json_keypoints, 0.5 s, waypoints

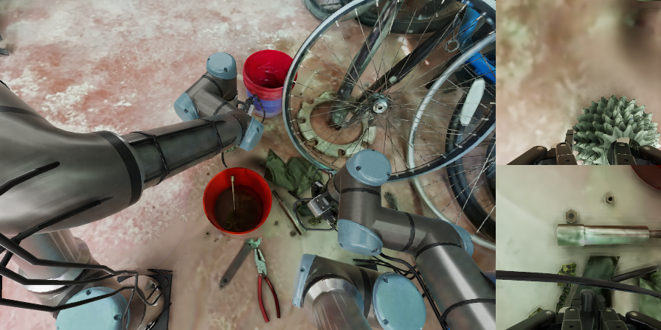R 247 -243 60, -1 0 -100, 88 48 0, 17. L 544 46 44, 0 1 -100, -94 34 0, 38. Camera 81 9 766, 41 -4 -91, -4 -100 2
{"right": {"points": [247.8, -242.9, 180.4, 230.8, -251.6, 60.5, 263.5, -233.8, 60.3]}, "left": {"points": [544.5, 45.5, 164.3, 517.1, 56.2, 44.5, 571.3, 36.6, 44.2]}}

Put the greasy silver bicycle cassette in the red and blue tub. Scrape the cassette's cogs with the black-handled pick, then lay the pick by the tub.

{"right": {"points": [247.8, -242.9, 180.4, 238.2, -247.4, 60.4, 256.0, -237.8, 60.3]}, "left": {"points": [519.6, 163.0, 309.6, 533.6, 139.7, 192.3, 552.8, 136.0, 197.1]}}
